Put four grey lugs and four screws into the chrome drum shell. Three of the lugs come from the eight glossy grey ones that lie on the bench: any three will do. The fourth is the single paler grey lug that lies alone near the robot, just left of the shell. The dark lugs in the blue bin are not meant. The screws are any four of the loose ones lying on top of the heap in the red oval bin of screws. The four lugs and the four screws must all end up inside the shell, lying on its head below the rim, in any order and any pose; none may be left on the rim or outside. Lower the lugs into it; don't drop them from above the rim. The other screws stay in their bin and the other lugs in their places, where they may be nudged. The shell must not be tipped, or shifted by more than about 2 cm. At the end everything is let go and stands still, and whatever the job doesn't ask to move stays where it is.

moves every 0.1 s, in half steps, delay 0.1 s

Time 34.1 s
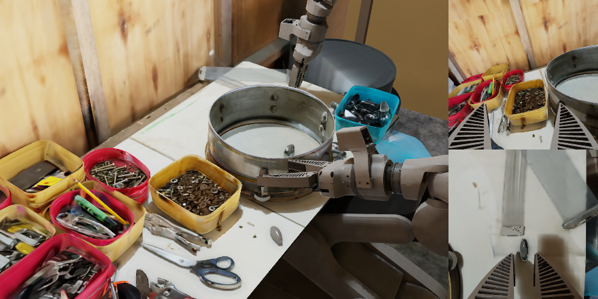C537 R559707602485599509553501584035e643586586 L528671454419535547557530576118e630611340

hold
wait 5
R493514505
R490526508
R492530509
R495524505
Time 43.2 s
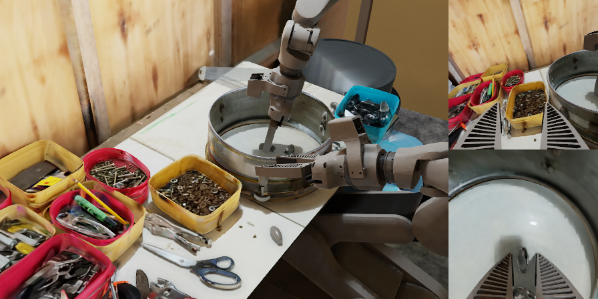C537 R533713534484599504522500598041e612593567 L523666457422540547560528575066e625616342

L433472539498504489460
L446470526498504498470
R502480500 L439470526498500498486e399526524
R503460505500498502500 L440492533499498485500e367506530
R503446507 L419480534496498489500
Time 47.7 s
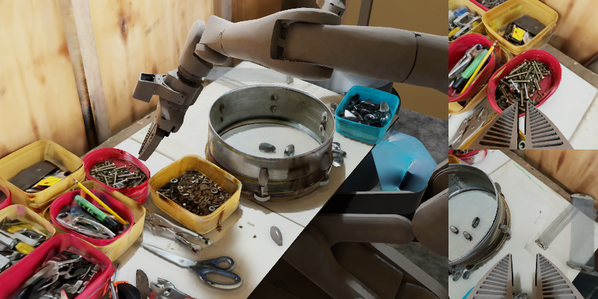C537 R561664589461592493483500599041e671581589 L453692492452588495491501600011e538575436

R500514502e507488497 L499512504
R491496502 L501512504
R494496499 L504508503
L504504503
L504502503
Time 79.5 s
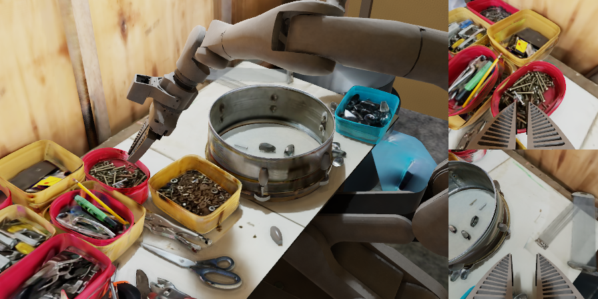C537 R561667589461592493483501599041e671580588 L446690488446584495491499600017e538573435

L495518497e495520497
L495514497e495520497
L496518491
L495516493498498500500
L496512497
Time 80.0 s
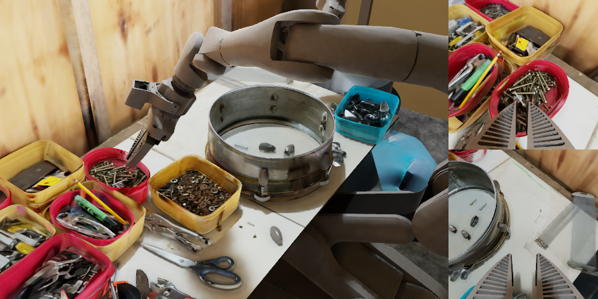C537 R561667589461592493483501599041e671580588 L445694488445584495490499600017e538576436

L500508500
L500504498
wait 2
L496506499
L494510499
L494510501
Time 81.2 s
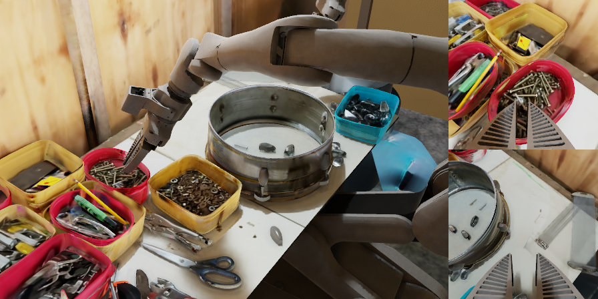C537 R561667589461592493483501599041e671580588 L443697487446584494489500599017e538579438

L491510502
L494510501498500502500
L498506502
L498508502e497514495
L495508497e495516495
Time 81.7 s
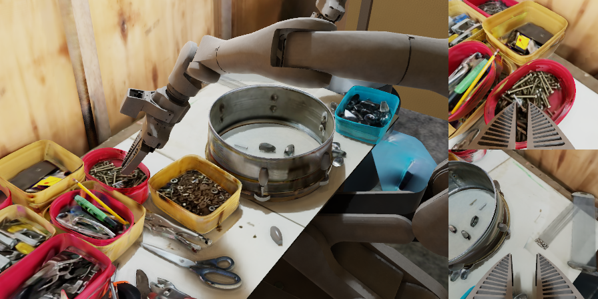C537 R561667589461592493483501599041e671580588 L441698488445583494490500599017e538582440

L496518489
L495516493
L496514497
L496512499
L494512499
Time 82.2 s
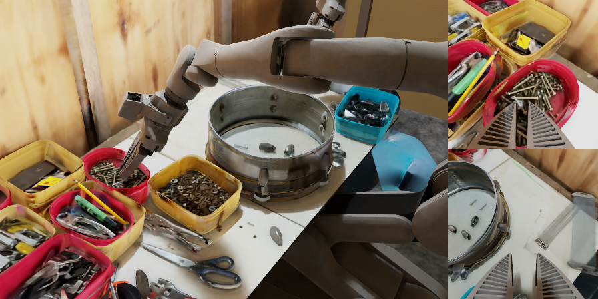C537 R561667589461592493483501599041e671580588 L440701487445583494489500599017e537585440

L496512501
L496514501
L496512499
L496512499
L496512501
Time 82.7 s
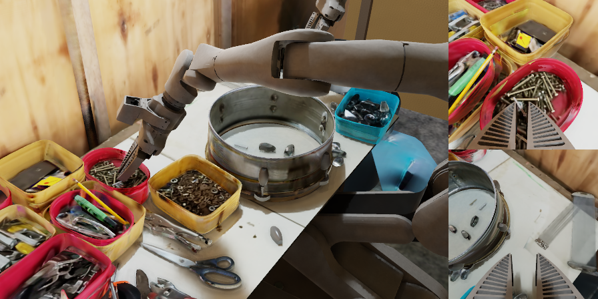C537 R561667589461592493483501599041e671580588 L439704487445583494489500599017e538587442

L496512501
L496512499
L498508500
L500510500
L500510502
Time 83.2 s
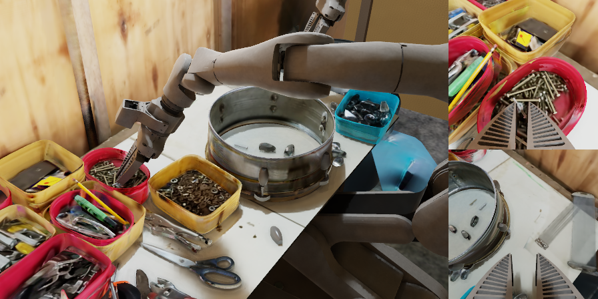C537 R561667589461592493483501599041e671580588 L438706487445583494489500599017e538589443

L500512502
L500512500
L500500500
L500500500
L500500500
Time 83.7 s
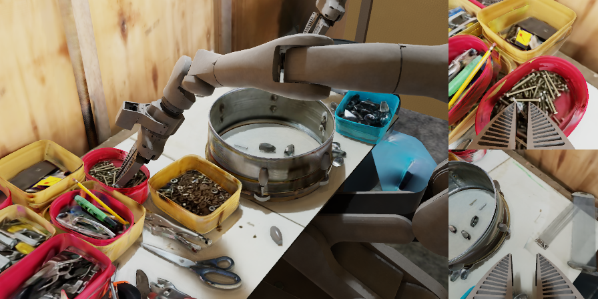C537 R561667589461592493483501599041e671580588 L438707487445583494489500599017e538590444

hold
L502502500500500500488
L502506500500500500488
L500504500
hold
L510456500
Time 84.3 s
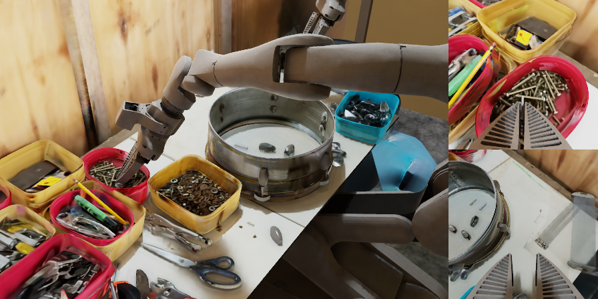C537 R561667589461592493483501599041e671580588 L438707487445583493489501599005e538589443

L518408502
L506422501502500502506
L496464501e496486481
L498496500e498506491
L501504496
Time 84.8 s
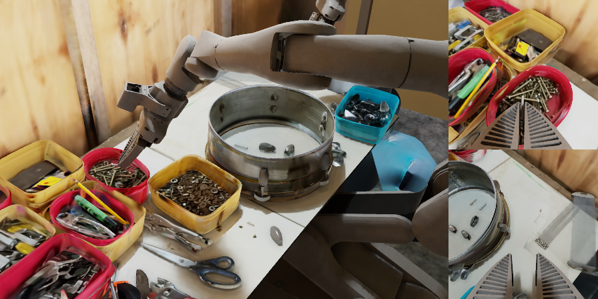C537 R561667589461592493483501599041e671580588 L440695488444583494490500599005e537581438

L501504494
hold
hold
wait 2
L510468502
L520436504500502500500
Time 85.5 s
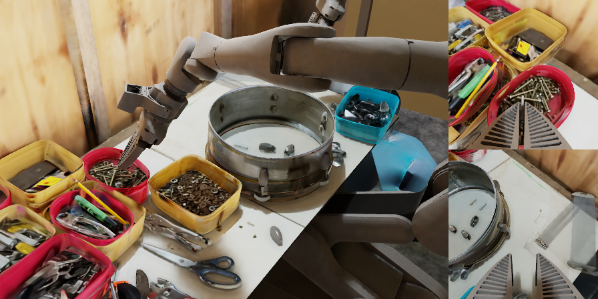C537 R561667589461592493483501599041e671580588 L441694487445583493490501599005e537579435

L536408514502506500500
L551398519502508500500
L570404527502510500500
L579414531504512501500
L575434530504512501500
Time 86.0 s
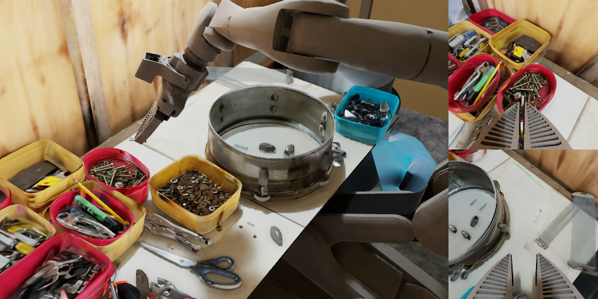C537 R561667589461592493483501599041e671580588 L454676490445583497497502600005e539567427

L564448528502510500500
L562462525502508500500
L541472519
L543480519502504500500
L559486522500506500500e519468506
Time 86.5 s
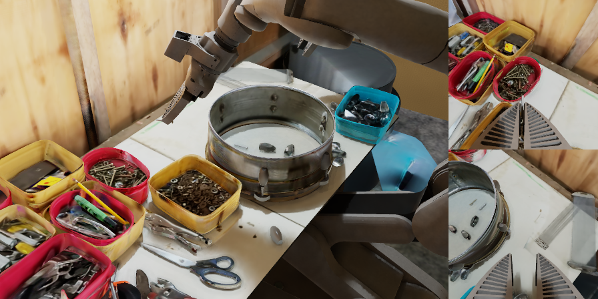C537 R561667589461592493483501599041e671580588 L469667496445583502505501600005e544555424

L570484527500508500500
L545486520502506500500
L545494518502506500500
L559500520502506500500
L570502527500506500500e516478520
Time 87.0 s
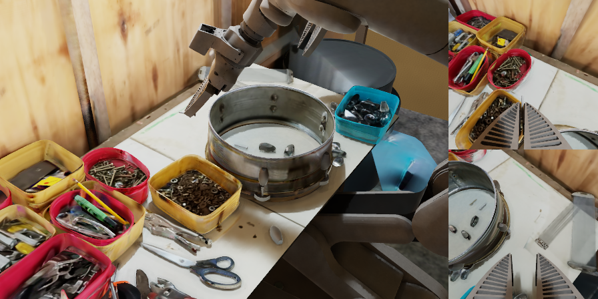C537 R561667589461592493483501599041e671580588 L483665501445583506511501599005e547549425

L547500518e514480519
L545504520500504500500
L557512522502506500500
L570518527502506500500
L547512518
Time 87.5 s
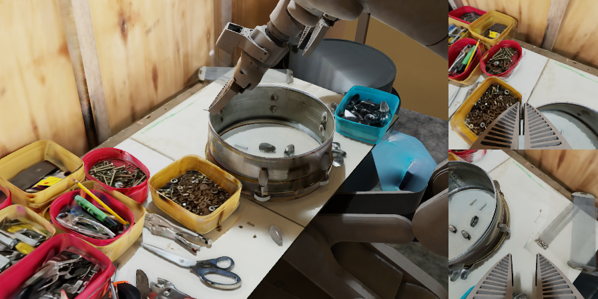C537 R561667589461592493483501599041e671580588 L497667506445583509516501599005e549546429

L548520516500504498500
L555528520
L567534524498504500500
L546526516
L542532515500502500500
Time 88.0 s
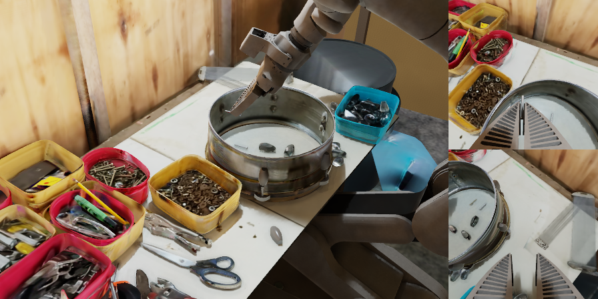C537 R561667589461592493483501599041e671580588 L510672511445583511520501598005e550547436

L549542518500502498500
L559550522
L540534516
L534542513500502500500
L536554516
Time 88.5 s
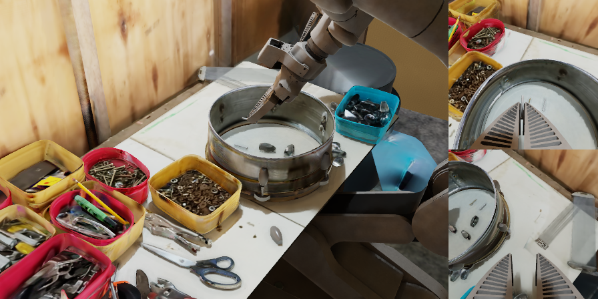C537 R561667589461592493483501599041e671580588 L520680515445583512522501598005e551552446

L543566519500504498500
L528546514
L518548512
L513560515
L518570514
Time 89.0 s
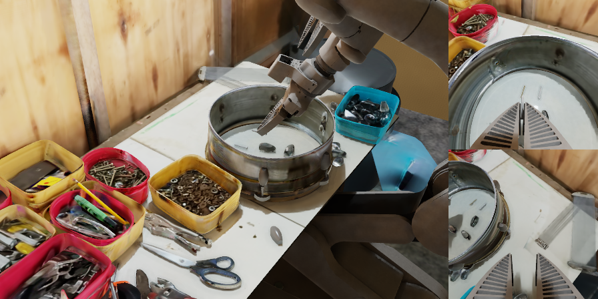C537 R561667589461592493483501599041e671580588 L527693519446583512523501597005e551560455

L516552511
L508544510
L498540508
L499538506
L499530506
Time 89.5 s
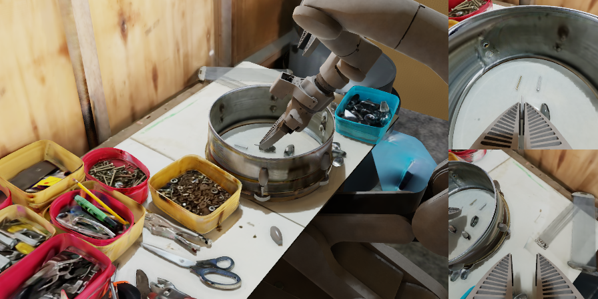C537 R561667589461592493483501599041e671580588 L529705520446583512523501597005e551570462

L499526504
L499520504
L499516504
L497512505
L497512505
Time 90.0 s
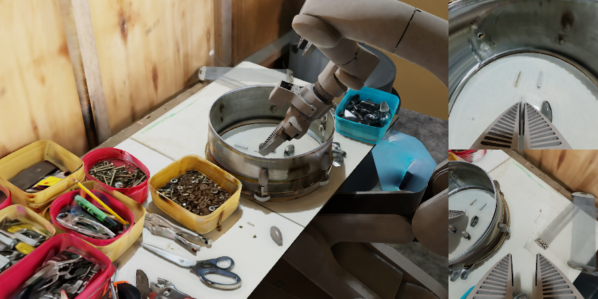C537 R561667589461592493483501599041e671580588 L529710521446584512523501597005e551574463

L499512504
L499512504
L499508504
L499504504
L497502504
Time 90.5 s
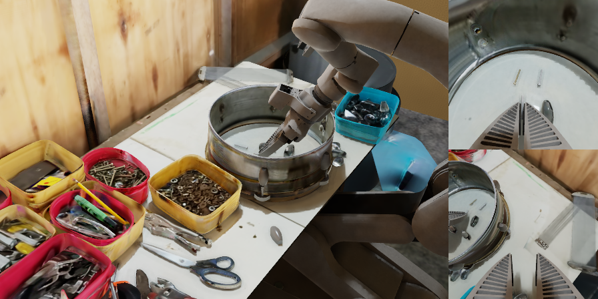C537 R561667589461592493483501599041e671580588 L529713521446584512523501597005e551576464

L497500504
hold
hold
hold
hold
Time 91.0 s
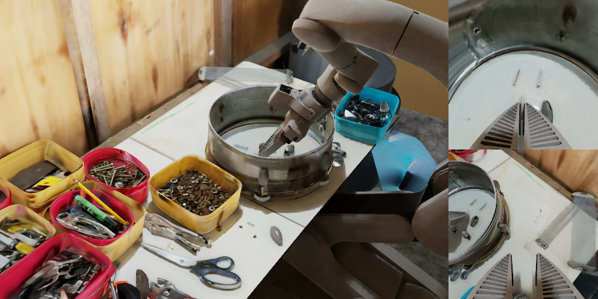C537 R561667589461592493483501599041e671580588 L528713521446583512523500597005e551576464

hold
L500500500500500500514
L500500500500500500515
L500500500500500500510
hold
hold
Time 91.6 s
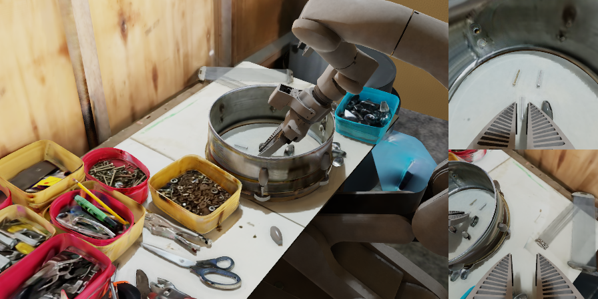C537 R561667589461592493483501599041e671580588 L528713521446583513523500597017e551576464

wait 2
L500468498
L501436494
L486406487
L470394479500500502500
L446392475
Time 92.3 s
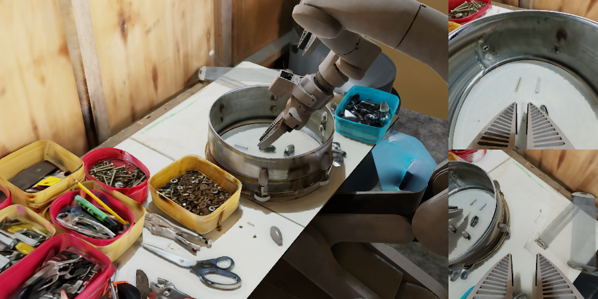C537 R561667589461592493483501599041e671580588 L526697520446583514524500597017e550565457

L432400472499498504500e486432418
L418412471e488446418
L412424472
L415440474
L425454478502498502500
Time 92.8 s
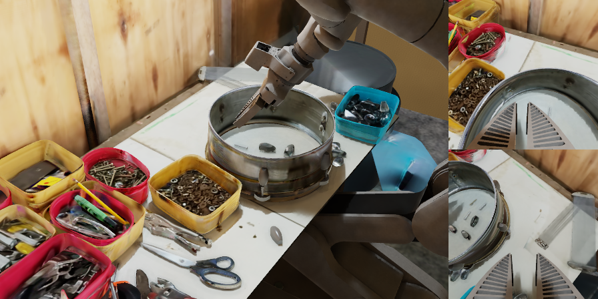C537 R561667589461592493483501599041e671580588 L509680514445582512523501597017e548553441

L432462482
L457474489
L455478489
L442480484
L428476481502500502500
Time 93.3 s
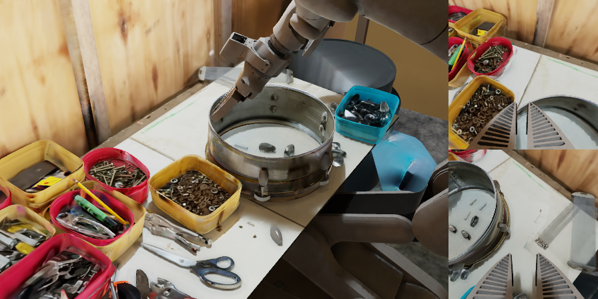C537 R561667589461592493483501599041e671580588 L493672509444582512523501597017e548549432

L453482488
L455488489
L442492486500500502500
L428490481
L453494488
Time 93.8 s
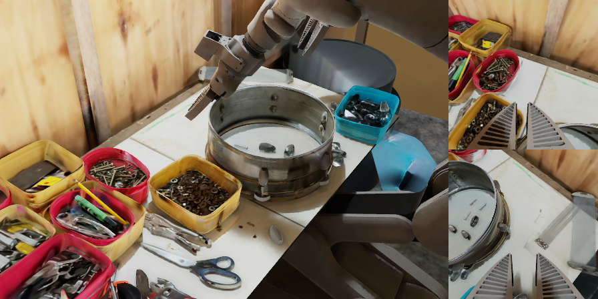C537 R561667589461592493483501599041e671580588 L480670506442581513523501597017e547550429

L453502488
L442510484500498500500
L431512480
L458508487
L459516490
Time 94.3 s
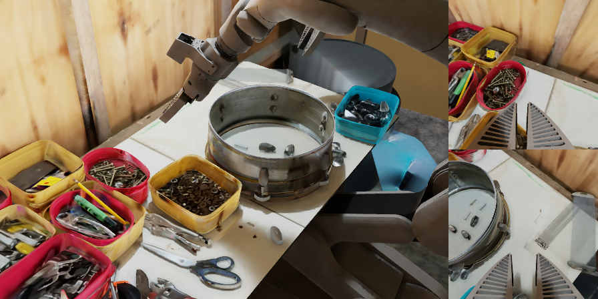C537 R561667589461592493483501599041e671580588 L465670503441580513521500598017e545553428

L447526489500500500500
L436534483e481542504
L462526488e484532499
L468540487
L460548494500500500500
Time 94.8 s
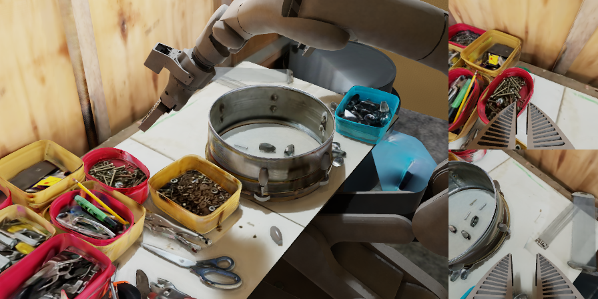C537 R561667589461592493483501599041e671580588 L453675500441580512521500598017e542559430

L457554493
L475542493
L485538495
L488538500e489536504
L492538498e489536502
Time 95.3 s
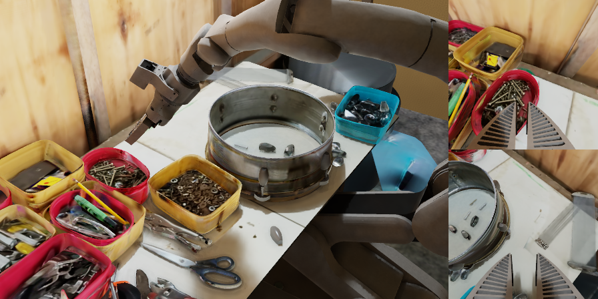C537 R561667589461592493483501599041e671580588 L444684500440579513521500598017e540567434

L496538491
L495530493
L498520502
L500516502
L500514502
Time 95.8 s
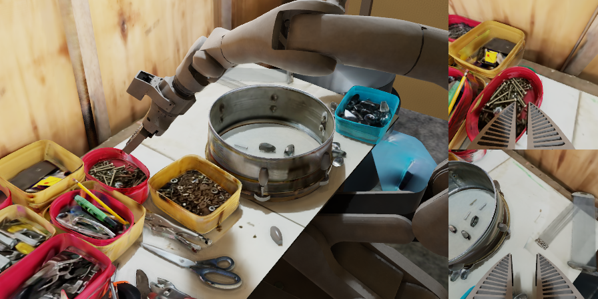C537 R561667589461592493483501599041e671580588 L442691499440579512520500598017e538573435

L500512502
L500512502
L500512502
L502510502
L502506500
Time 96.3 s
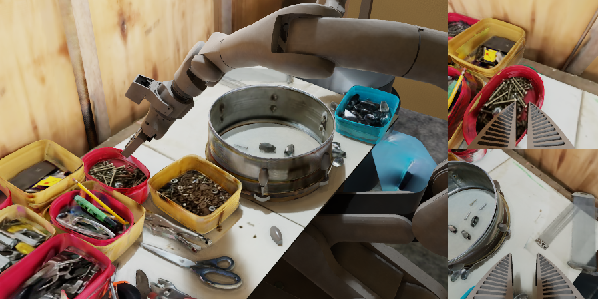C537 R561667589461592493483501599041e671580588 L441694499440579512520500598017e538575437

hold
hold
hold
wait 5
L498502502
L495506503
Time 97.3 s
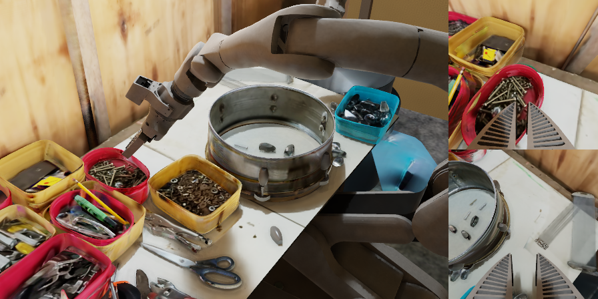C537 R561667589461592493483501599041e671580588 L441694499441580512521500598017e538575437

L493508503
L493510503
L493510503
L495510503
L495508503
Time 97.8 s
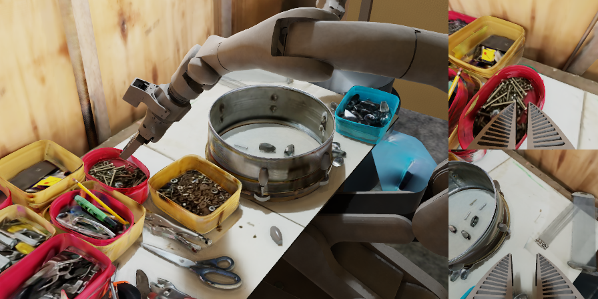C537 R561667589461592493483501599041e671580588 L439696499441580512521500598017e538578439

L493508505
L493508505
L495510503
L498508502
L498508502
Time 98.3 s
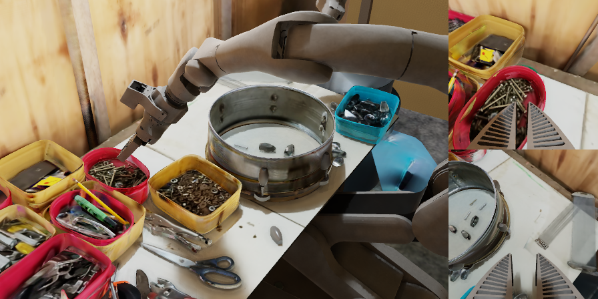C537 R561667589461592493483501599041e671580588 L438698500441580512521500598017e538580441

L495510503
L495512503
L497512504
L497510504
L497510504
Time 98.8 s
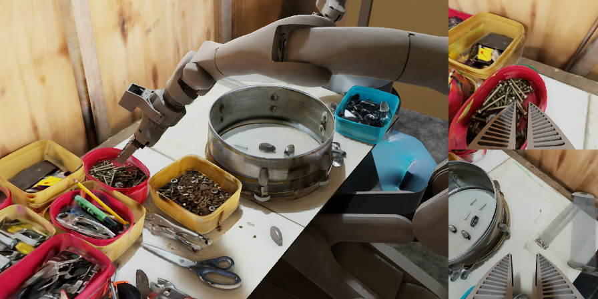C537 R561667589461592493483501599041e671580588 L436700500441580512521500598017e539582443

L495510503
L496512501498502498500
L498512502
L497510504
L497510504
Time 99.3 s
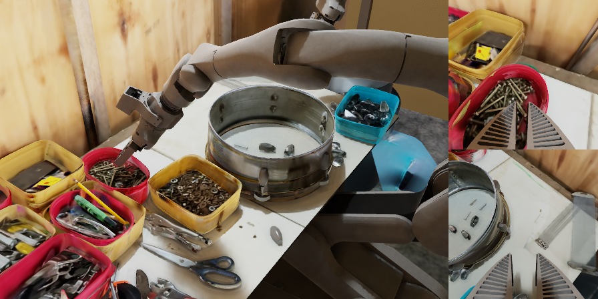C537 R561667589461592493483501599041e671580588 L435703501441580512521501598017e539586446

L495512503e500516502
L495512503
L497518493
L499512496
L500510502
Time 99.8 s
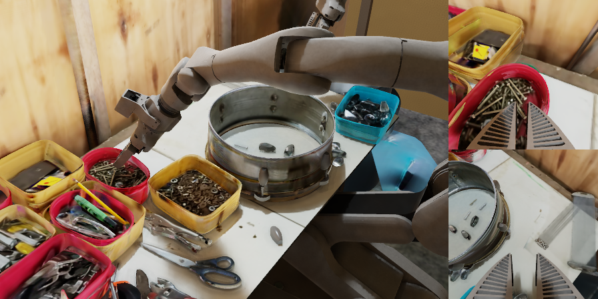C537 R561667589461592493483501599041e671580588 L434705501442580512521500598017e539589447

L500510502
L502512500
L504512501
L500500500
L500500500
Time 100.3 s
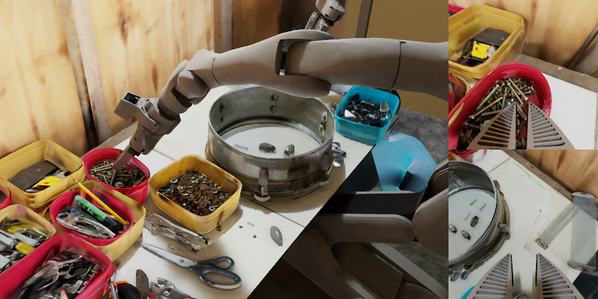C537 R561667589461592493483501599041e671580588 L433707501441580512521501598017e540590448

hold
hold
L502504500500500500488
L502506500500500500488
L502504502
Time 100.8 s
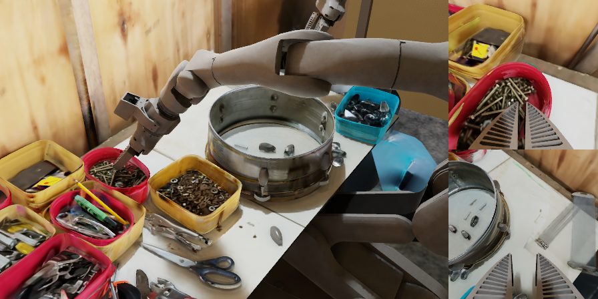C537 R561667589461592493483501599041e671580588 L433707501441580512521501598007e540590447

L502504502
L510456500
L519408496
L507420497502498502506
L494462499
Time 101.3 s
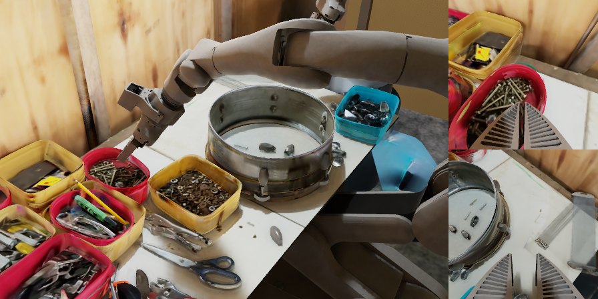C537 R561667589461592493483501599041e671580588 L436698501442580512522501597005e539583443

L498494500
L498496498e496504491
L498496498e496504491
L500504492
L501502496
